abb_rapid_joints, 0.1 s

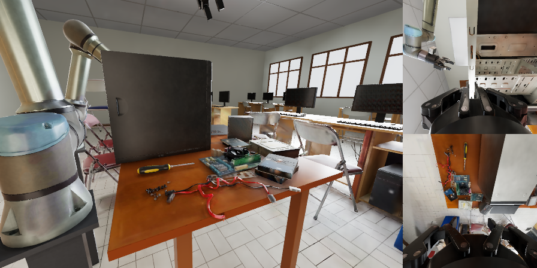R joints 80 -96 70 -89 -91 5, 524 -264 559, 42 -8 -91, 24 97 3, 82. L joints 70 -73 114 -226 -146 -92, 494 27 416, 23 -97 2, 2 -2 -100, 15. Camera 82 -757 271, 59 77 -24, 79 -61 0
T_ROB_R: MoveAbsJ [80.0,-96.3,70.0,-89.1,-90.7,4.8], vmax, fine, tool0;
T_ROB_R: g_MoveTo 81.9;
T_ROB_L: MoveAbsJ [70.0,-73.0,114.3,-225.5,-146.4,-91.6], vmax, fine, tool0;
T_ROB_L: g_MoveTo 15.4;

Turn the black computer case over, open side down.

T_ROB_R: g_MoveTo 82.2;
T_ROB_L: MoveAbsJ [70.0,-72.7,114.5,-224.9,-146.4,-91.6], vmax, fine, tool0;
T_ROB_L: g_MoveTo 4.4;
